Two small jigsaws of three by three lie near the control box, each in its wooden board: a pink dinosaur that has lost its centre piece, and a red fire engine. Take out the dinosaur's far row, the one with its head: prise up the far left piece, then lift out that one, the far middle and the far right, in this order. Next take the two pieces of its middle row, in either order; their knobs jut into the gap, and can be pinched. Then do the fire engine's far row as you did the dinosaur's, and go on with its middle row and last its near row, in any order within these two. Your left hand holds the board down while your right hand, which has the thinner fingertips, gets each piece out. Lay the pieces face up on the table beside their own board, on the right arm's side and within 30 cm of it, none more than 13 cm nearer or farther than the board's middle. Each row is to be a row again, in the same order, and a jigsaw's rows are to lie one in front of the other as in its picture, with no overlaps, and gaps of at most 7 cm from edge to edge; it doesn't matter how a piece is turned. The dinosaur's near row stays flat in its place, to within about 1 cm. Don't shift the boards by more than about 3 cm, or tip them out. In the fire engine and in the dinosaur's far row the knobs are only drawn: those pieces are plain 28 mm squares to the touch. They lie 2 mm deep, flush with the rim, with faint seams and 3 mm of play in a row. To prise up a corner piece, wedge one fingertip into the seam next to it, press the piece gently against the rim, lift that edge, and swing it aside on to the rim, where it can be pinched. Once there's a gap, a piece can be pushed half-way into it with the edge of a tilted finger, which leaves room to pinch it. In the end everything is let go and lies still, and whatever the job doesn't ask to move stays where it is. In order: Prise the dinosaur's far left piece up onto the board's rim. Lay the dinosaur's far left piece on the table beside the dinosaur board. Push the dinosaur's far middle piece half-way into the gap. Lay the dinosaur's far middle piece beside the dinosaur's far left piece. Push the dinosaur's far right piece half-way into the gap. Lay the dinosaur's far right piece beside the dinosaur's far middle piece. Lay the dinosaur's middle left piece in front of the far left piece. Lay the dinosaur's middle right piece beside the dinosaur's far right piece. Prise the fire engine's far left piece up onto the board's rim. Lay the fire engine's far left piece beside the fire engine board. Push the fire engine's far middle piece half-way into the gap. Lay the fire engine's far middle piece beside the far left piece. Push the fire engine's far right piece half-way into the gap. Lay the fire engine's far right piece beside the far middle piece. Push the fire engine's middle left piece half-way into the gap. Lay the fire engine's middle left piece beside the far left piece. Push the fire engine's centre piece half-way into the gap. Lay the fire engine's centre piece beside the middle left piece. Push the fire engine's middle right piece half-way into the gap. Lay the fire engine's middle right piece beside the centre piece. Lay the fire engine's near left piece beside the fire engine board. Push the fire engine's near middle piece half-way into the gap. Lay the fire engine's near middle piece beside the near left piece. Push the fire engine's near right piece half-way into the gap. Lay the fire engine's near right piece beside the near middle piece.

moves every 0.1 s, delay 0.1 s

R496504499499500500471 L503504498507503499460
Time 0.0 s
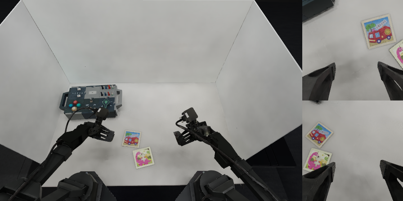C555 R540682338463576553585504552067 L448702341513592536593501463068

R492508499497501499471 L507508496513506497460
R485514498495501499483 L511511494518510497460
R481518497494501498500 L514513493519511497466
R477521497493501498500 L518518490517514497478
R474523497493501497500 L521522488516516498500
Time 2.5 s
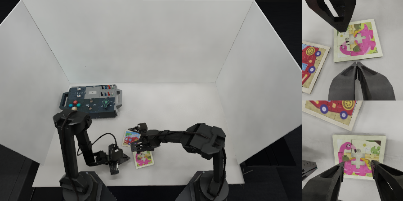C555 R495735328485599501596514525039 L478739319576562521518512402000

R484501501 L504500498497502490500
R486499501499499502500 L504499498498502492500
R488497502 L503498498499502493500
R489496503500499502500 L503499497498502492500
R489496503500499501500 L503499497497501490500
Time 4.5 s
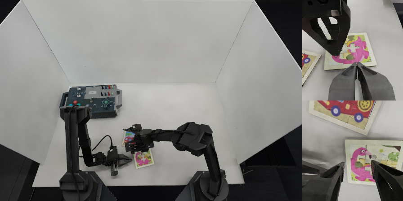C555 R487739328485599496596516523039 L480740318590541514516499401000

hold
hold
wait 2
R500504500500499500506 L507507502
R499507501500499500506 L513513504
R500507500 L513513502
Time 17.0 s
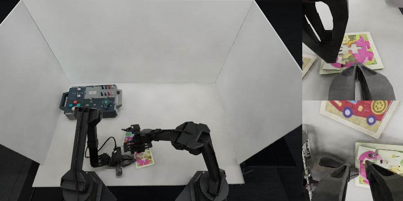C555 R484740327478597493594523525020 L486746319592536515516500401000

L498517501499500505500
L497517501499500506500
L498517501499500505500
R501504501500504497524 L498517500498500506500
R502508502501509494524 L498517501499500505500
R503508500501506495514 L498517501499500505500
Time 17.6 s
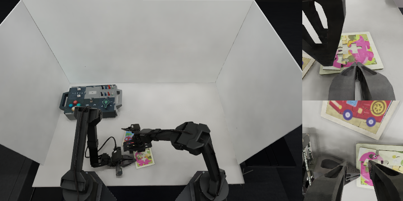C555 R483740328479598495595522521036 L486746319592536515516500401000

R505512499500505494500 L497517501499500506500
R506515499499506493500 L498517501499500505500
R506515500499507493500 L497517501498500506500
R505515498500503492500 L498517501499500505500
R504516497500501492500 L498517500499500506500
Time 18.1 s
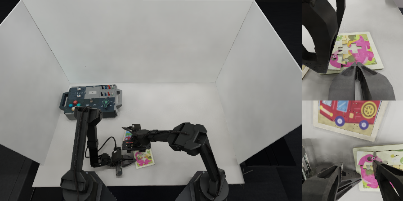C555 R483742329485599499598515510044 L486746319592536515516500401000

R503515496499499492500 L498517501499500506500
R503512497499499495500 L498517501499500505500
R504510497499499496500 L498517501499500505500
R504509498 L498517501499500506500
R505509497 L498517501499500506500
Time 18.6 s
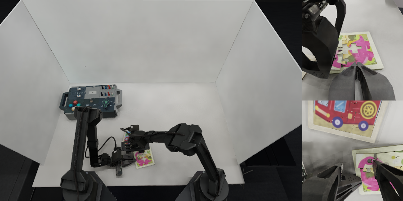C555 R483744329490600500599510510044 L486746319592536515516500401000

R505508497 L498517501499500505500
R505508497 L498517501499500505500
R504506497 L498517501499500506500
R503504498 L498517501499500506500
R502502499 L498517501499500505500
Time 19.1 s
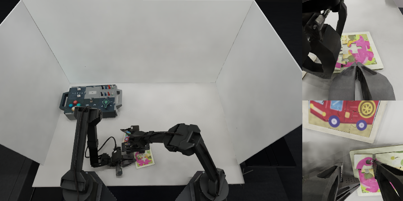C555 R484745329492600499599508511044 L486746319592536515516500401000

L498517501499500505500
L498517501499500506500
L498517501499500506500
L498517501499500505500
R500503500 L498517501499500505500
R501507499 L498517501499500506500
R501506500 L498517501499500506500
R501506500 L498517501499500505500
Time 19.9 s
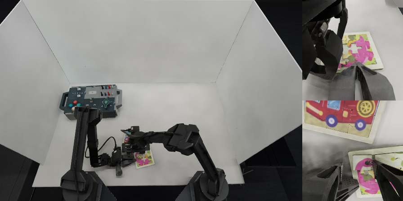C555 R484747329493600499599507511044 L486746319592536515516500401000

R500506500 L498517501499500505500
R500505500 L498517501499500506500
R500504500 L498517501499500506500
R501504500 L498517501499500505500
R500503500 L498517501499500505500
R500503500 L498517501499500506500
R500503500 L497517501499500506500
R500503500 L498517501499500505500
R500503500 L498517501499500505500
R500503500500500500476 L497517501499500506500
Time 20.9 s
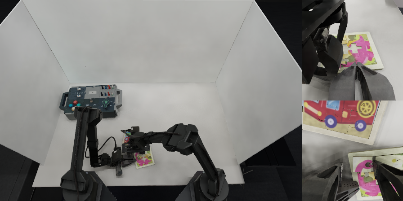C555 R484748329493600499599507510044 L486746319592536515516500401000

R500503500500500500476 L497517501499500506500
R500503500500501501486 L498517501499500505500
R500503500500500501494 L498517501499500505500
R501503500500500500494 L497517501499500506500
R502503499499500499494 L497517501499500506500
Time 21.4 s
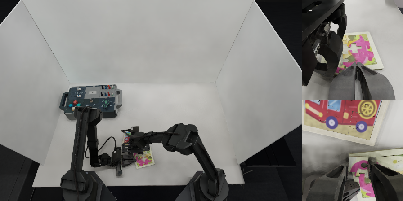C555 R484748329492600499599508510027 L486746319592536515516500401000

R503496501499500499504 L498517501499500505500
R503489504 L498517501499500505500
R510486504 L497517501499500506500
R513481505501501501500 L497517501499500506500
R525483506501503500500 L497517500498500505500
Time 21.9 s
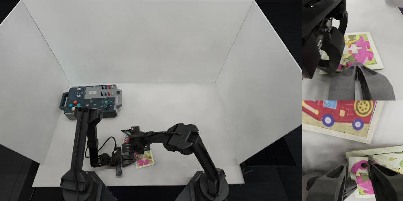C555 R485747329494600498599506510027 L486746319592536515516500401000

R536488505501503499500 L497517500498500505500
R528492505 L498517501499500505500
R530493505501502499500 L498517501499500506500
R535494503501502499500 L497517500498500506500
R535494504 L498517501499499506500
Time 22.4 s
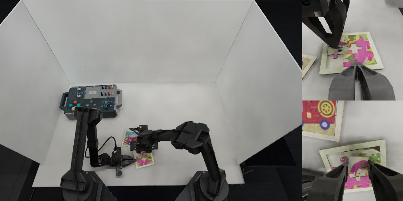C555 R497745330496600498600504507027 L486746319592536515516500401000

R538496504501503499500 L498517501499500506500
R538497503501503498500 L498517500498500506500
R536498503 L497517501498499506500
R524497502 L497517501499499506500
R520500502501501500500 L498517500499500506500
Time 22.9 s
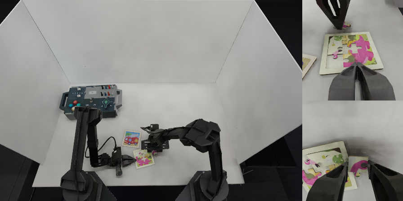C555 R512745331499600499600501503027 L486746319592536515516500401000

R518502501501501499500 L497517501498499506500
R518503501 L497517501498499506500
R516502501 L497517501498500506500
R513501500 L497517501499500506500
R509503500 L497517501499499506500
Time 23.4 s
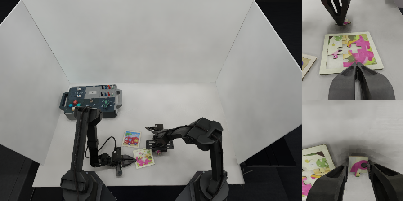C555 R518746332500600500600500502027 L486746319592536515516500401000

R505505499 L497517501498499505500
R505505499 L497517500498499506500
R506507498 L497517501499499506500
R506509497 L497517501498499505500
R507508497 L497517501498499505500
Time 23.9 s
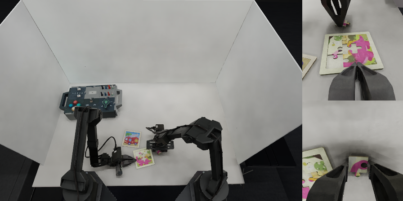C555 R518748332499600501600501502027 L486746319592536515516500401000

R506506497 L497517501499499505500
R506503498 L497517501499500506500
R506503498 L497517501498500506500
R506503498 L498517501498500506500
R506503498 L497517501498500506500
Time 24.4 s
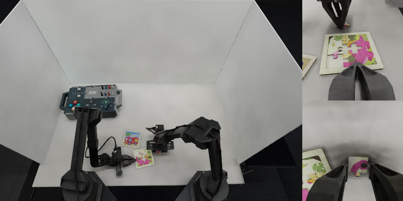C555 R518749332499600501600501502027 L486746319592536515516500401000

R506503498 L497517501499500506500
R506503498 L497517501499499506500
R506503498 L497517501499499505500
R506502498499501499514 L497517501498499505500
R506500498499501499512 L497517501499499505500
R506493497499500499507 L497517501499500506500
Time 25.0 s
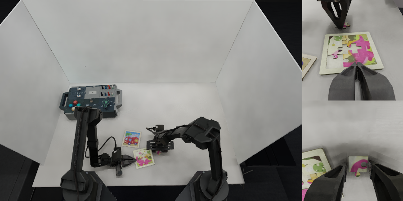C555 R518749332498600501600502502034 L486746319592536515516500401000

R506486497 L497517501498499506500
R490484498499497499500 L497517501498499506500
R474487499500492500500 L497517500498500506500
R461489499500489500500 L497517500498500506500
R471493499500491501500 L497517501499500506500
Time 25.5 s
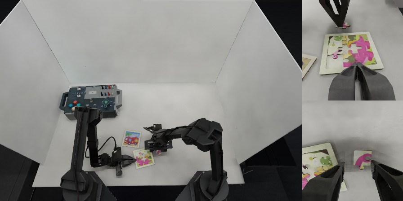C555 R514745332500600500600500506038 L486746319592536515516500401000

R473499499500492500500 L497517501498500506500
R468502501500491500500 L497517501498500506500
R463503500500489500500 L497517501499500506500
R468506498500490500472 L497517501499499506500
R474507500500492500471 L497517501498499506500
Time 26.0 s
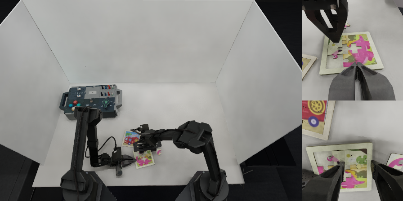C555 R500745331500600500598500521032 L486746319592536514515500401000

R485508501500495500484 L497517500498499505500
R492508501 L497517500498500505500
R492505500 L497517501499499505500
R489501498 L497517501499499506500
R487500495 L497517501499500506500
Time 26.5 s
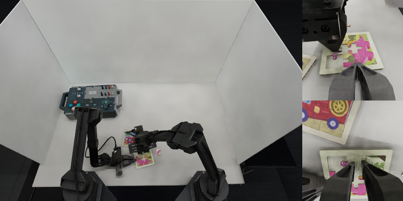C555 R494748330500600500597500526009 L486746319592536515516500401000

R485500494 L497517501498499506500
R487500495 L497517501498499506500
R490500496 L497517501498500506500
R494495497 L497517501499500506500
R496488498 L497517500499500506500
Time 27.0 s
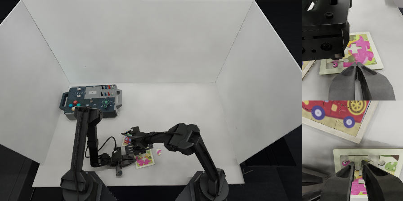C555 R490748329500600500596500526009 L486746319592536515516500401000

R497487499 L497517500498500506500
R496487502 L497517500498499506500
R496489506501501502536 L497517501498499505500
R497492508501501502536 L497517500498500506500
R497495508501501503523 L497517501498499506500
